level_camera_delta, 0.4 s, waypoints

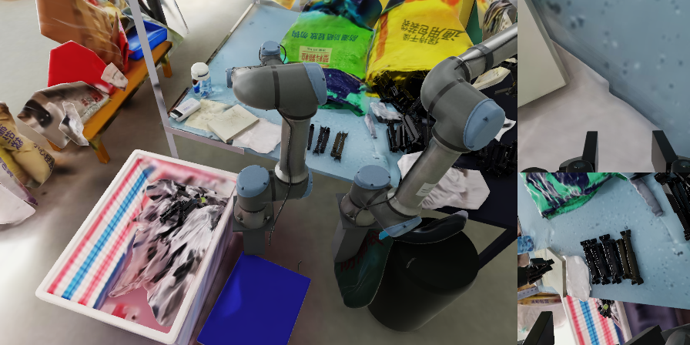R 774 755 980, -65 66 37, 52 74 -42, 88. L 53 1088 1230, 2 100 6, 95 -4 30, 35. Camera 1968, 0 79 62, 100 0 0

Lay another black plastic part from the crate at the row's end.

R500500500 L308486445507442500501
